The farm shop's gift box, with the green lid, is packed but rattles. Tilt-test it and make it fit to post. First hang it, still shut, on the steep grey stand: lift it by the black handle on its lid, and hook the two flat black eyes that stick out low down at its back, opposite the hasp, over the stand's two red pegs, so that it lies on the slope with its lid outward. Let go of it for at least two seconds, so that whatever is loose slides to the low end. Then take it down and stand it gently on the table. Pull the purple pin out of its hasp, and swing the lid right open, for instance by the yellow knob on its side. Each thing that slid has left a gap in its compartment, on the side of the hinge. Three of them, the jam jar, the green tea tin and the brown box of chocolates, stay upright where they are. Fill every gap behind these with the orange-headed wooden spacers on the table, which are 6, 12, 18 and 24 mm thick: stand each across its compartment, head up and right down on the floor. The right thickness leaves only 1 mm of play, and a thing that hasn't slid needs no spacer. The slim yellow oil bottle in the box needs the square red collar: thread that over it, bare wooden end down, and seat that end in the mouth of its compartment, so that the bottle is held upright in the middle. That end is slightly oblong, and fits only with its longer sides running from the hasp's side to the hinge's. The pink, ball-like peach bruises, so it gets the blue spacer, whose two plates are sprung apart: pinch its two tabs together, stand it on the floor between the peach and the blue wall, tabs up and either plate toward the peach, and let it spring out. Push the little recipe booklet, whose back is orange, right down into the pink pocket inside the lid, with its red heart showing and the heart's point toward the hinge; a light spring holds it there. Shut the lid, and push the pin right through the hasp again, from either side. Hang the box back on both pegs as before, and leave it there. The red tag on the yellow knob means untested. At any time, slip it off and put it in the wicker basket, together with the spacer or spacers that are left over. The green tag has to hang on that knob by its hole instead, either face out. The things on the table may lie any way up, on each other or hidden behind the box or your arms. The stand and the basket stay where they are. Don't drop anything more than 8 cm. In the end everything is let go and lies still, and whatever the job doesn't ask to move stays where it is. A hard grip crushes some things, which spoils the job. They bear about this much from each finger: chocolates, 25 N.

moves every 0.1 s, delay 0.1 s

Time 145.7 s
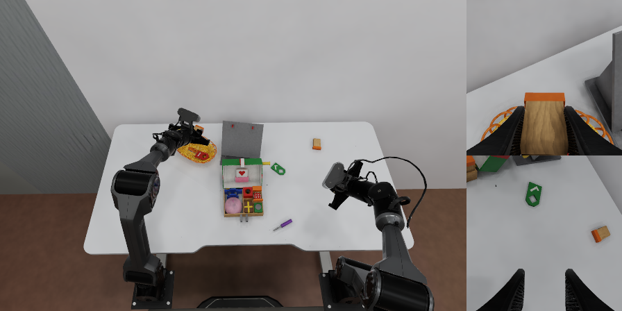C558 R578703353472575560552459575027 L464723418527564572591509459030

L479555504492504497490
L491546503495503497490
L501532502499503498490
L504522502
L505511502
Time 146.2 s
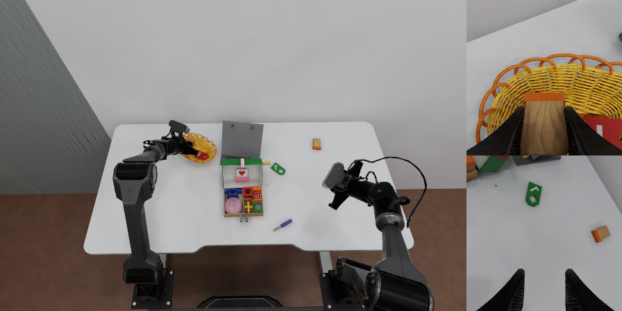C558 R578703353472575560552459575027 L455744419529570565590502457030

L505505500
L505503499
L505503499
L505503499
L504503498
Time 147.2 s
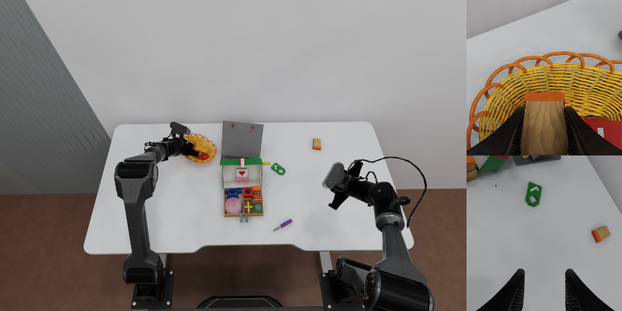C558 R578703353472575560552459575027 L456746419531569565590501456030

R501506507498506501531 L500501500500500500514
R503511515497512502531 L500501500500500500513
R508522531496523505518 L500500500500500500509
R513530543496531506500
R520537554499537508500 L497495493
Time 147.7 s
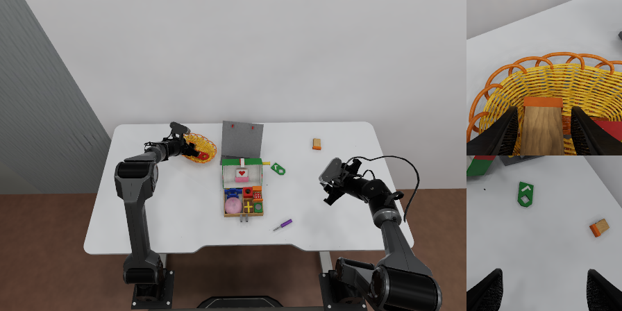C558 R578707359477576562565464568057 L456746419531569565590501456042

R525541561502540509500 L494489487
R519538563508537510500 L493485485
R511538563511534512500 L492482488500500500500
R508538563514530514500 L494487494
R509538565517525515500 L497492497
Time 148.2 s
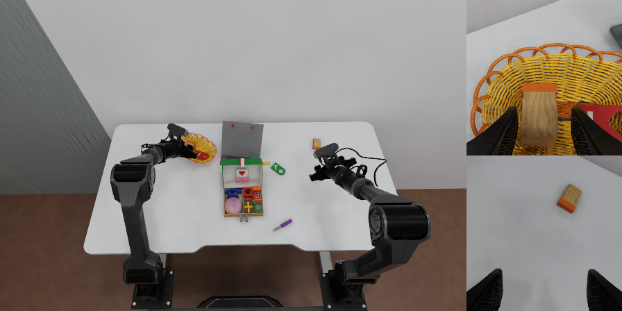C558 R585725382501573568594475525057 L455743414531570564590500456042

R510537566518521515500 L498496499
R511536565518518514500 L498496499
R511533560516513512500 L498496500
R510531556515510510500 L498496499
R509525546513507507500 L499496500
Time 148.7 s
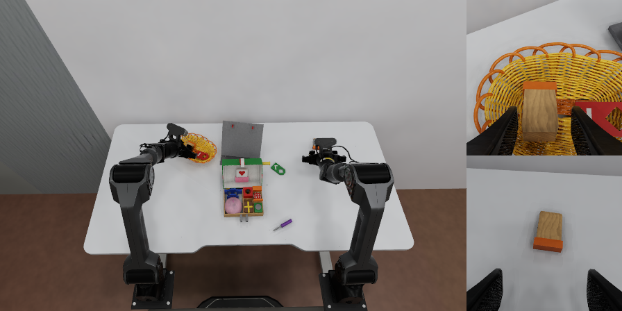C558 R590742408510560580599492493057 L454742414532570564589500455042

R507521539511505505500 L499498500
R505515528508502503500
R504511521507501502500
R502506512505500500500
R501502506503500500500
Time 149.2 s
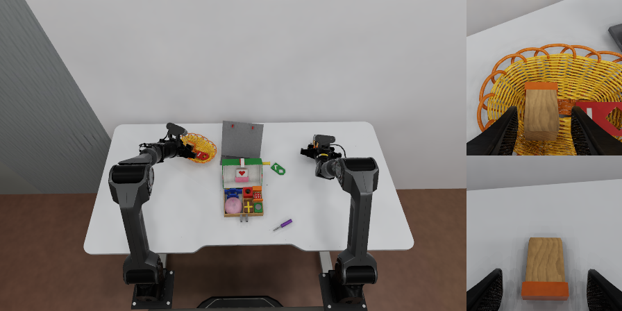C558 R592751421512552585599500486057 L454741414531570564590501455042

R500500503
R500499502
hold
hold
hold
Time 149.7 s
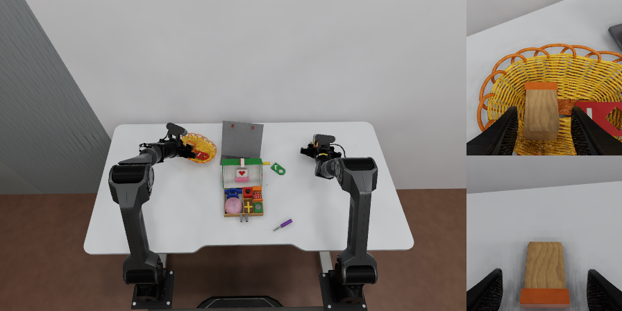C558 R593751422512551585599500485057 L454741414531570564590501455042

hold
hold
hold
hold
R501504507
